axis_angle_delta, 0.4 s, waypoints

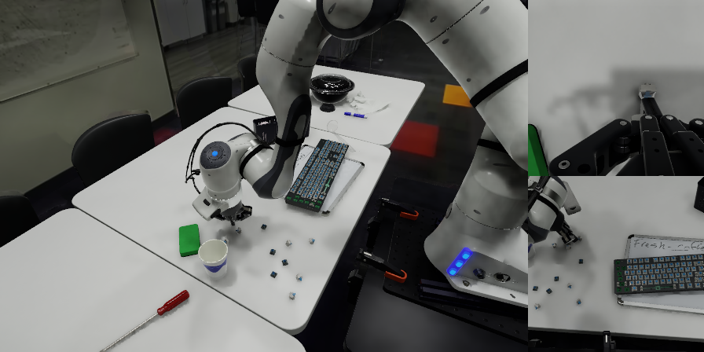R 576 54 18, 16 -30 -94, -89 -46 0, 2. Camera 154 567 689, 41 -68 -60, -87 -50 -2

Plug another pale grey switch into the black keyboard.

position: -0.1 -0.1 5.7; rotation: 0.92 0.32 -0.24 1.4; gripper: 0.0
